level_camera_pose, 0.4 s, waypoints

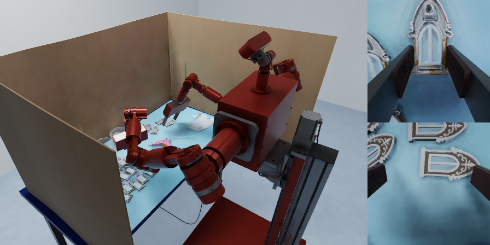R -87 881 1306, -36 91 21, 65 9 75, 94. L -268 901 1031, -6 97 24, 85 -7 52, 34. Camera 924, 0 56 83, 100 0 0
R478720577464591521565509575094 L433725508494597524585493552034

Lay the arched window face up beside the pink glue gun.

R475713567457590499559529576094 L439716512522589540560455567023
